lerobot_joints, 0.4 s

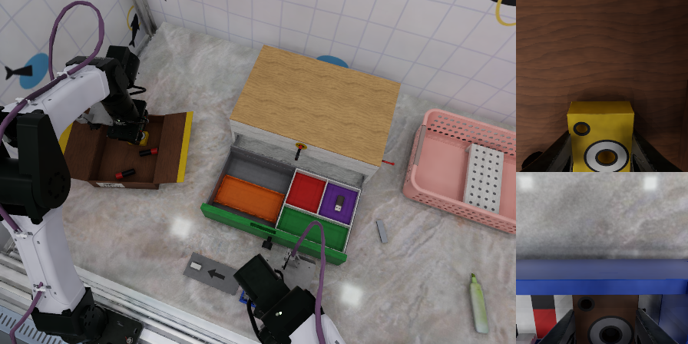R joints 61 102 60 -45 7 60, 173 -43 28, 13 -1 -99, 1 -100 1, 33. L joints 14 130 99 -59 -4 -89, 412 429 22, -1 7 -100, 97 25 1, 33. Camera 144 0 753, 36 14 -92, 35 -94 0
{"right_j1.pos": 61.4, "right_j2.pos": 102.2, "right_j3.pos": 60.2, "right_j4.pos": -44.7, "right_j5.pos": 6.7, "right_j6.pos": 59.7, "right_grip.pos": 36, "left_j1.pos": 14.3, "left_j2.pos": 129.5, "left_j3.pos": 98.7, "left_j4.pos": -59.2, "left_j5.pos": -4.0, "left_j6.pos": -89.0, "left_grip.pos": 36}

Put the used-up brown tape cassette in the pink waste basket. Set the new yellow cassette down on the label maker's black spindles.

{"right_j1.pos": 61.0, "right_j2.pos": 98.5, "right_j3.pos": 65.4, "right_j4.pos": -53.5, "right_j5.pos": 6.7, "right_j6.pos": 59.4, "right_grip.pos": 24, "left_j1.pos": 14.2, "left_j2.pos": 124.1, "left_j3.pos": 98.6, "left_j4.pos": -59.5, "left_j5.pos": -3.9, "left_j6.pos": -89.1, "left_grip.pos": 23}
